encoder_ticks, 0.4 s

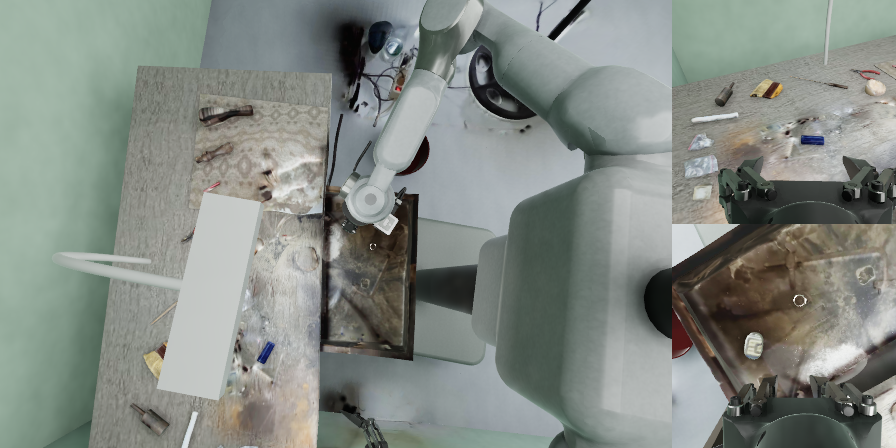R joints -4 43 -65 112 -34 -7 -75, 331 -132 127, 6 -3 -100, 39 92 0, 39. L joints 116 -68 -72 -135 -24 33 31, 300 345 318, 79 -19 -58, -25 -97 -1, 89. Camera 349 35 1105, 3 -15 -99, -98 -18 0
2002,2536,1307,3319,1656,1965,1200,39,3366,1269,1223,511,1778,2427,2397,89

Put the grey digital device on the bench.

1897,2553,1178,3325,1419,1675,1241,43,3366,1269,1223,511,1778,2427,2397,89
